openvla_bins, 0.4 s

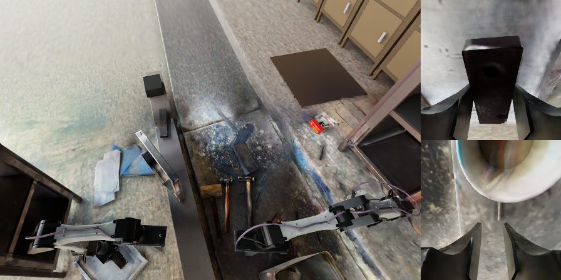R 754 393 1054, 6 34 94, 90 -43 10, 29. L -522 615 1164, -6 50 87, 62 -66 43, 48. Camera 1362, 0 -56 -83

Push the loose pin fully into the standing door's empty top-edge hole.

125 125 137 127 126 126 83 128 128 128 128 128 128 9
